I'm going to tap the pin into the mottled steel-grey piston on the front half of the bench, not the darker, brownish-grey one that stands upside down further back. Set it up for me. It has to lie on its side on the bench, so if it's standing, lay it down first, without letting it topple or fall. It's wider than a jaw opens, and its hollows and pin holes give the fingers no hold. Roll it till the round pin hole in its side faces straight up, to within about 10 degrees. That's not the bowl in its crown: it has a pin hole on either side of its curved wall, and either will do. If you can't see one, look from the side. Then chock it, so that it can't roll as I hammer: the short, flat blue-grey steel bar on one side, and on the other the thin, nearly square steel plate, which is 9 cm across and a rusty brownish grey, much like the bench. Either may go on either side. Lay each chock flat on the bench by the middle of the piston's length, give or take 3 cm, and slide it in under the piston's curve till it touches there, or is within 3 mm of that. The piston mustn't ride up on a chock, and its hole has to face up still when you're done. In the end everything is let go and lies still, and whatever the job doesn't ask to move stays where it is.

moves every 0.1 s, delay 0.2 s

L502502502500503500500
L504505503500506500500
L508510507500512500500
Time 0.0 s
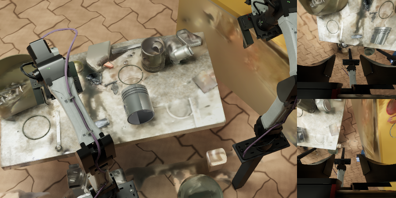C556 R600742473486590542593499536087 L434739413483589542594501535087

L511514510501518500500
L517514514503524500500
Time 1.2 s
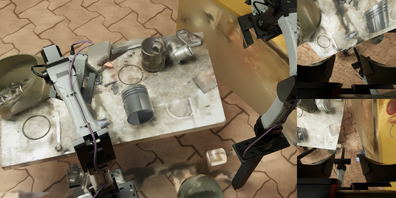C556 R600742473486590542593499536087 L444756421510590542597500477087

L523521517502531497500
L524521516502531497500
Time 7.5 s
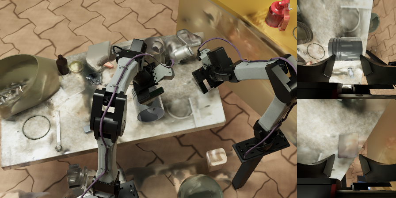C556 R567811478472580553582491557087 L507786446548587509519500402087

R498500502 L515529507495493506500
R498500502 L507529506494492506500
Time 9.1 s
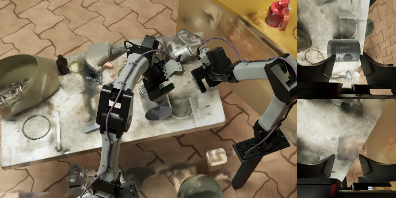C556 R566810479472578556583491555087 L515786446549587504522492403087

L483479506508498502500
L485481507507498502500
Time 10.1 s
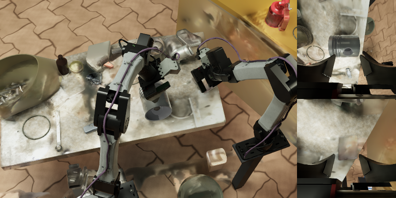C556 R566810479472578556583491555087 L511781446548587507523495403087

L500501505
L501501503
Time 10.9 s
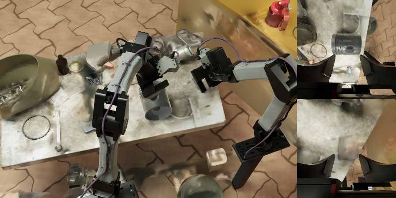C556 R566810479472578556583491555087 L509780447547588510524498403087

L501502500
hold
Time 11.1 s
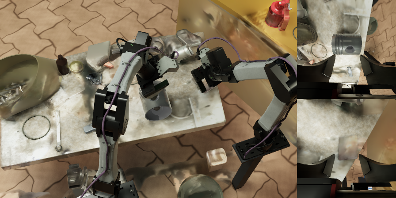C556 R566810479472578556583491555087 L509779447547588510524499403087

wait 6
L493505497
L486507494500498499500
L473513489500497498494
L463515483501496497494
L462509482503496495500
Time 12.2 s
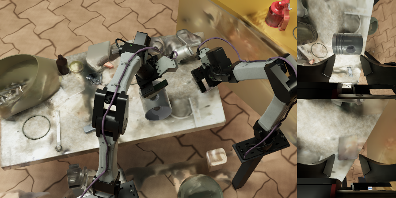C556 R566810479472578556583491555087 L507781447547588511525498403086

L465504484505497493494
L467505485506498493494
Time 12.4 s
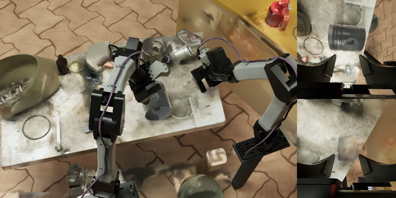C556 R566810479472578556583491555087 L500786445546588510530496405082

L467509484505499493500
L477507486504500494500
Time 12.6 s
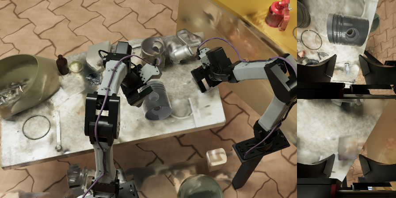C556 R566810479472578556583491555087 L493787443547587514534497406078

L478506486504500494494
L476507484505500494494
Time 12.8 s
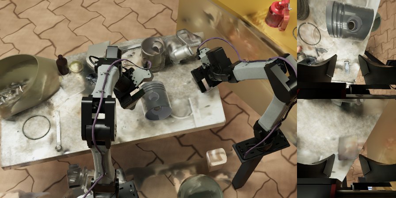C556 R566810479472578556583491555087 L487789441548586516537497407076

L470509480504499493500
L476506483504500494500
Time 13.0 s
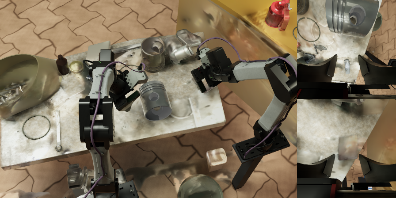C556 R566810479472578556583491555087 L483791440549585518538497408072

L478506484504500494495
L478508483504500494495
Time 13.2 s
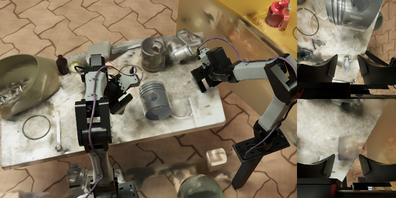C556 R566810479472578556583491555087 L476793437550584520541497409071

R500501500 L471511480504499493500
L479508482504500494500
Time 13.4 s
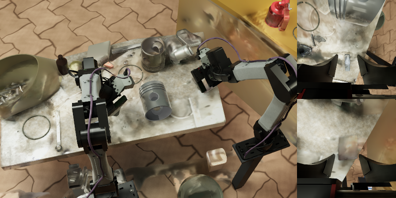C556 R566810479472578556583491555087 L472795436551583522543498409068

R500502502 L483509483504501494500
R500502503 L487510484503502494500
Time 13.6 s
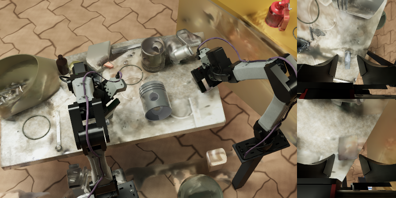C556 R566810479472578556583491555087 L467796435551582524545498411066

R500502504 L486511484503501494500
R499500504 L489511485501501495500
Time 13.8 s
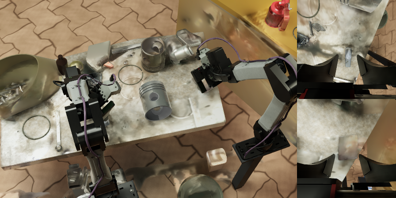C556 R566811479472579555583491555087 L461798433552581527546499411066

R499500506 L496514485500502495500
R499499507 L500515486499502494500
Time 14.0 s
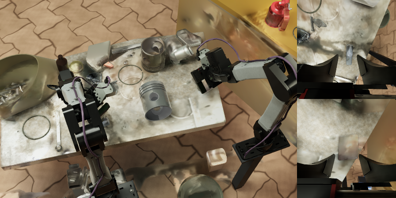C556 R567812478473579555583491555087 L457799432552580529548501412066

R499499507 L501518485498502494500
R498498508503500502500 L501517486498501494500
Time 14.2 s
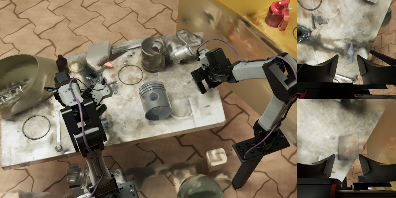C556 R567812478473580554583491555087 L454799431551580531548503412066

R498497508503500502500 L503515487498502494500
R498497508503500502500 L505512488498502494500
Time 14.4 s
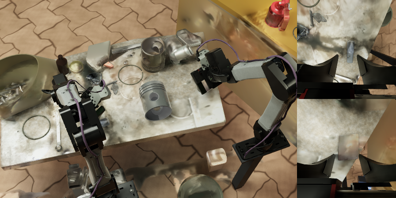C556 R567813478473580554583491555087 L453801431552580531548503412066

R499497507 L505513488498501494500
R499498507 L505513488498501494500
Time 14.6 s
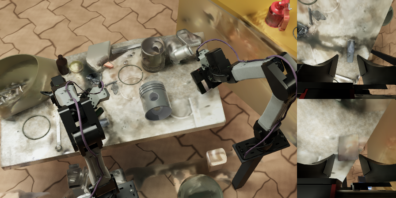C556 R566813479473579554583491555087 L452802430552580531548503412066

R499498507 L505513487498501494500
R499498507 L506512488497501494500
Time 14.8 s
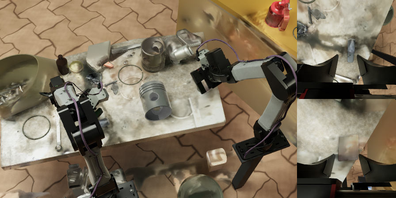C556 R566813479473579554583491555087 L451803430552580531548503412066

R499497506 L509510488497501494500
R500498505 L510508489497501494500
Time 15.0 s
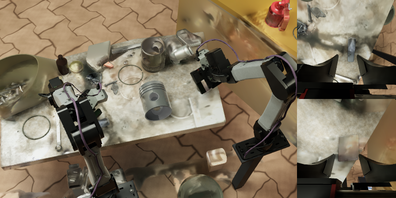C556 R566813479473579555583491555087 L450804430552580531548503412066

R500498503 L510507489498501494500
R500499502 L510507489498501494500
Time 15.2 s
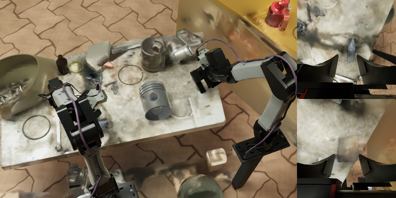C556 R566813480472578556583490555087 L450804430552580531548503412066

L510507489497501494500
L509506490497500495500
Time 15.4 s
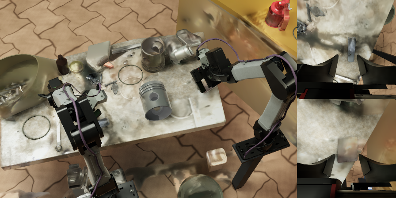C556 R566813480472578556583490555087 L450804430552579531547503412066

L507504493498500496500
L505502494498500497500
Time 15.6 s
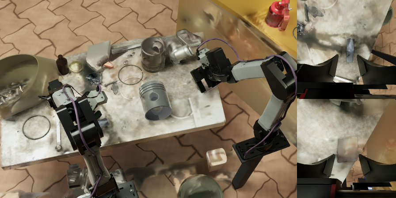C556 R566813480472578556583490555087 L451805428554579530547502412066

L502500497
L501500498
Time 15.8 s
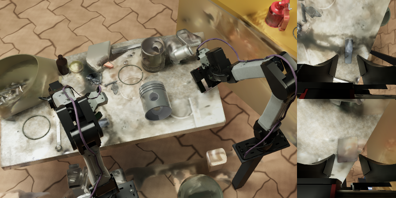C556 R566813480472578556583490555087 L452806428555578530547500412066

L501500498
L501499498
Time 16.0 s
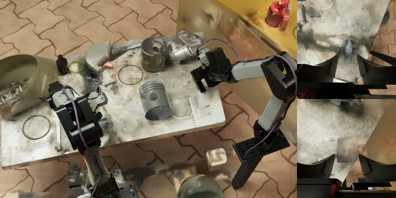C556 R566813480472578556583491555087 L452806427556577530547500412066

hold
hold
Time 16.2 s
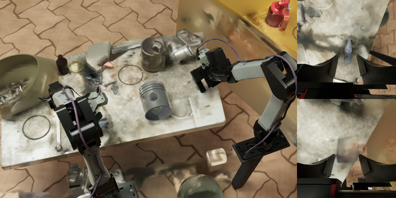C556 R566813480472578556583491555087 L452806427556577529547499412066

hold
hold
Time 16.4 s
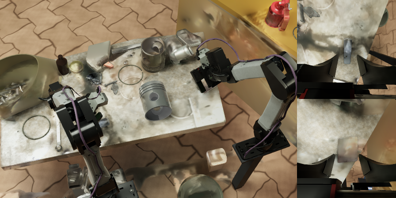C556 R566813480472578556583491555087 L452806427557577529547498412066

hold
hold
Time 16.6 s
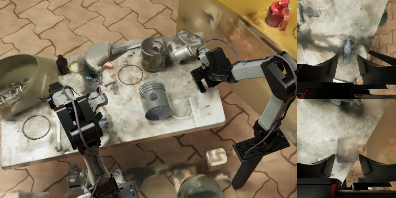C556 R566813480472578556583491555087 L452806427557577529547498412066

L499499501
hold
hold
L499499501
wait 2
R500503500
R500506501
R500505501
R500506501
R500506501
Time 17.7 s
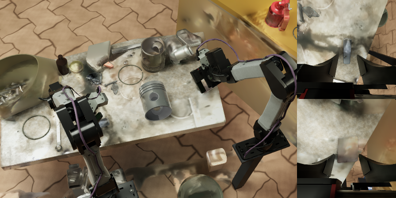C556 R566814480472578555583491555087 L452806427557577529547498412066

R500507501
R501510499
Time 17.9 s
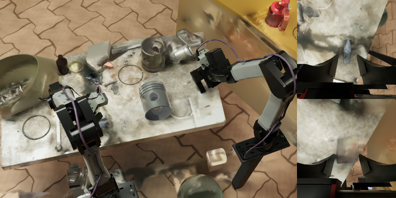C556 R566814481472578556583491555087 L452806427557577529547498412066

R502513497
R500500500500500500500 L500500500
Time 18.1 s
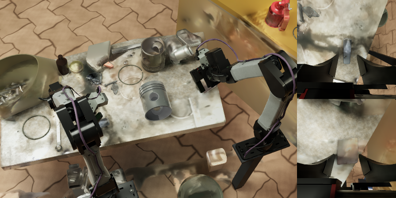C556 R565814482471577557583491555087 L452806427557577529547498412066

R500500500500500500500
hold
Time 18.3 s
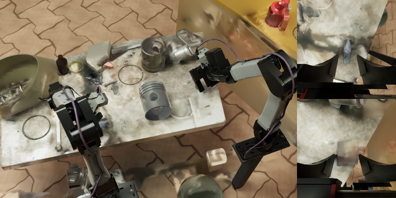C556 R565814483470576558583491555087 L452806427557577529547498412066

hold
R503500500 L498504499500501500495
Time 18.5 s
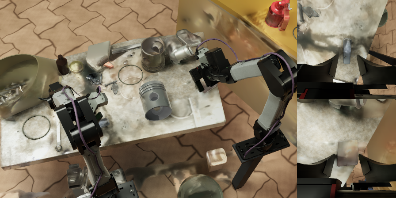C556 R565814483470576558583491555087 L452806427557577529547498412066

R505500501 L496507499500502500495
R506500502499500501500 L496512498500503500493
R505501501498499502500 L496517498
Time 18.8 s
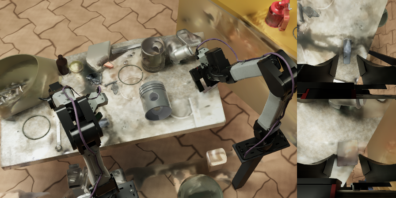C556 R565814483470576558583491554087 L452806427557577529547498412063

R503502500498499502500 L497519498
R501501499498499502500 L497516499
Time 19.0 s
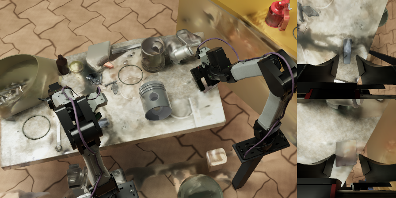C556 R566814484471576558584492554087 L452807426557577528546498411059

R501502499498499502500 L497516499
R501503499497499503500 L498517498
